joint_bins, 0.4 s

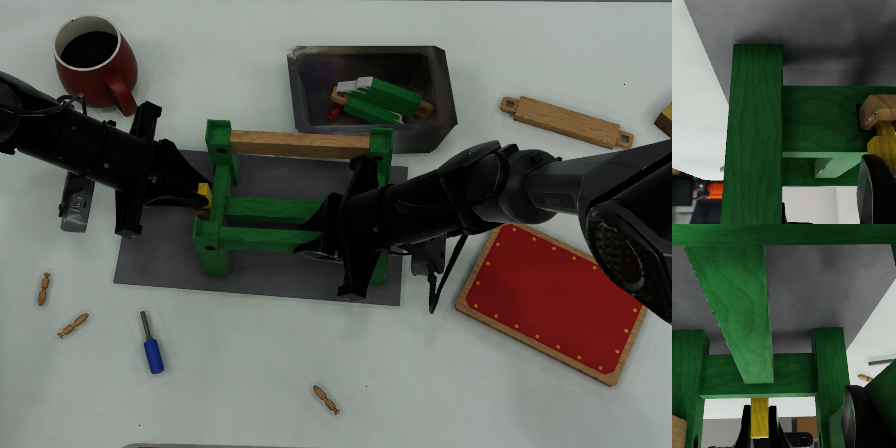R joints 31 142 -77 89 33 46, 336 57 88, 5 68 -73, -100 7 -1, 14. L joints 6 146 -84 -58 57 -39, 397 182 73, -3 -73 -69, 100 -4 0, 13. Camera -23 23 955, 40 1 -92, 2 -100 0

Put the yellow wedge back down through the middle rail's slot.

128 128 128 128 128 128 0 128 127 129 127 129 128 0
